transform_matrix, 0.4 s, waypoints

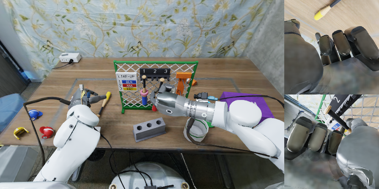R 433 -36 226, 98 21 -5, 20 -97 -14, 6, tips -46 -152 231, -47 -167 231, -22 -139 139, -2 -145 134, 13 -153 126. L 472 226 146, 52 -43 -74, 43 88 -21, 41, tips -55 145 219, -56 199 220, -21 151 135, -3 156 125, 14 163 110. Camera 24 20 630, 69 2 -73, 1 -100 -2
right matrix: 0.080 0.199 0.977 0.433 -0.129 -0.969 0.208 -0.036 0.988 -0.143 -0.052 0.226; gripper: 0.006; thumb: -0.046 -0.152 0.231; index: -0.047 -0.167 0.231; middle: -0.022 -0.139 0.139; ring: -0.002 -0.145 0.134; little: 0.013 -0.153 0.126
left matrix: -0.742 0.429 0.515 0.472 0.211 0.879 -0.428 0.226 -0.637 -0.209 -0.742 0.146; gripper: 0.041; thumb: -0.055 0.145 0.219; index: -0.056 0.199 0.220; middle: -0.021 0.151 0.135; ring: -0.003 0.156 0.125; little: 0.014 0.163 0.110

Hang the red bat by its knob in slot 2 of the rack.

right matrix: -0.004 0.220 0.975 0.435 0.000 -0.975 0.220 -0.015 1.000 0.001 0.004 0.211; gripper: 0.000; thumb: -0.047 -0.152 0.231
left matrix: -0.863 0.311 0.399 0.484 0.178 0.925 -0.337 0.239 -0.474 -0.220 -0.853 0.102; gripper: 0.043; index: -0.056 0.198 0.220
